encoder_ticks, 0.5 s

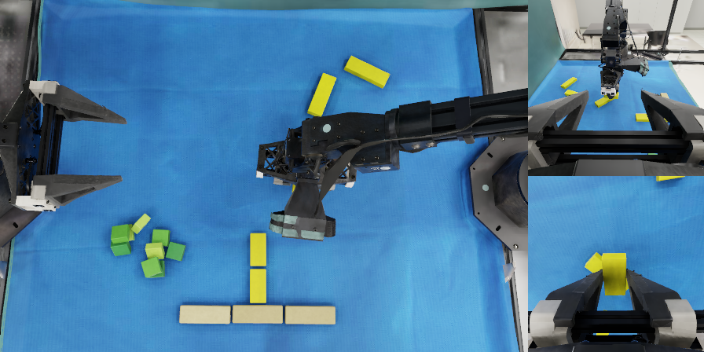R joints -2 18 15 0 57 -86, 20 -71 57, 0 -1 -100, 10 99 -1, 27. L joints 0 -54 70 -1 -11 0, 0 181 278, 0 -99 -10, -100 -1 1, 68. Camera -158 8 801, 23 -2 -97, 0 -100 2
2022,2251,2221,2047,2701,1067,27,2050,1435,2849,2034,1925,2050,68

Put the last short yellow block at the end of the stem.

2089,2354,2064,2046,2752,1079,13,2050,1435,2849,2034,1925,2050,68
